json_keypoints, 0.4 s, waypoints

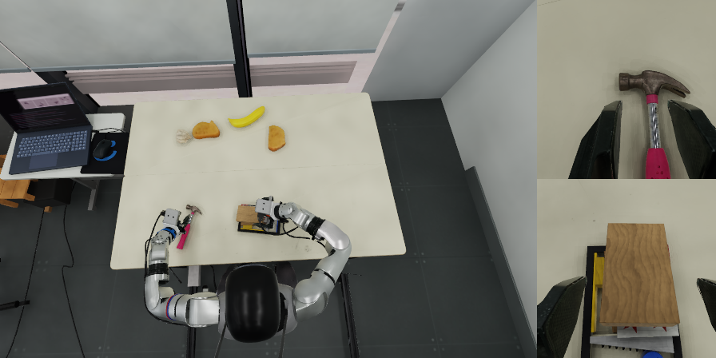R 302 -8 103, 16 74 -66, 98 -21 1, 81. L 323 285 62, 72 -26 -64, -33 -94 0, 33. Camera 68 -35 1104, 35 -2 -94, -7 -100 0
{"right": {"points": [283.0, -96.1, 181.9, 252.9, 2.8, 102.7, 351.9, -18.1, 103.6]}, "left": {"points": [235.8, 316.4, 139.0, 313.7, 260.4, 62.2, 331.5, 310.6, 62.0]}}

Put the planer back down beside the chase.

{"right": {"points": [286.0, -80.5, 164.8, 255.8, 18.4, 85.5, 355.4, -2.5, 86.7]}, "left": {"points": [235.6, 316.3, 138.8, 313.3, 260.0, 61.9, 331.3, 310.7, 61.8]}}
